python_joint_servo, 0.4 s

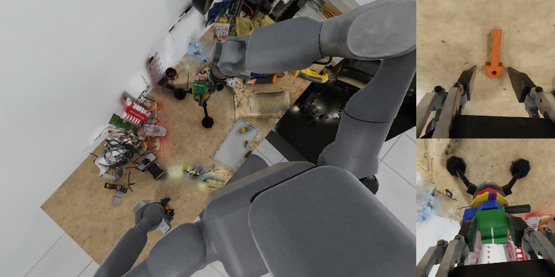R joints -109 -76 61 102 -58 30 7, 472 -26 222, 16 22 -96, -86 51 -3, 46. L joints -3 12 99 -133 67 -14 43, 81 367 13, 0 2 -100, -34 94 2, 50. Camera 172 95 1094, 11 -5 -99, -39 -92 0
right.servo_j([-1.908, -1.328, 1.068, 1.785, -1.004, 0.528, 0.121])
right.gripper.move(0.046)
left.servo_j([-0.056, 0.209, 1.722, -2.326, 1.168, -0.253, 0.747])
left.gripper.move(0.050)

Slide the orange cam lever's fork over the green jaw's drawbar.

right.gripper.move(0.000)
left.servo_j([-0.058, 0.215, 1.716, -2.330, 1.161, -0.263, 0.751])
